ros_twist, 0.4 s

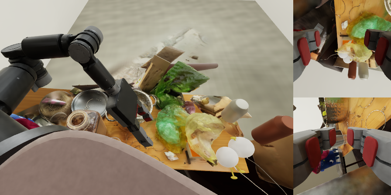R 177 4 178, 27 88 -38, -20 -34 -92, 32. L 272 132 310, 4 -49 -87, 89 41 -19, 106. Base. Head 29 56. Camera 71 39 914, 49 26 -83, 48 -88 1

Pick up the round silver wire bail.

right_twist: {linear: {x: -0.094, y: 0.003, z: -0.083}, angular: {x: 0.04, y: -0.24, z: 0.02}}
right_gripper: {position: 0.030}
left_twist: {linear: {x: -0.001, y: 0.001, z: 0.000}, angular: {x: 0.00, y: 0.00, z: 0.00}}
left_gripper: {position: 0.106}
cmd_vel: {linear: {x: 0.000, y: 0.000}, angular: {z: 0.010}}
head: {pan: 0.00, tilt: 0.00}
